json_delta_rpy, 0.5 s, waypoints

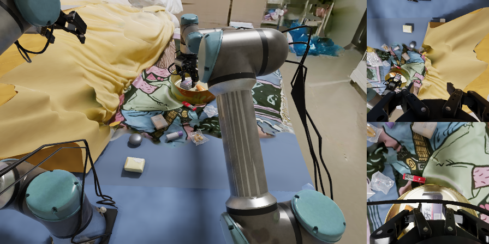R 722 35 60, 0 0 -100, 50 87 0, 54. L 372 368 423, 48 -1 -88, -2 100 -2, 88. Camera -288 -29 735, 73 6 -68, 9 -100 0

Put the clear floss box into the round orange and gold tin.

{"right": {"position": {"x": -0.5, "y": -0.1, "z": -41.8}, "rotation": {"roll": 0.0, "pitch": 0.1, "yaw": -0.2}, "grip": 0.16}}
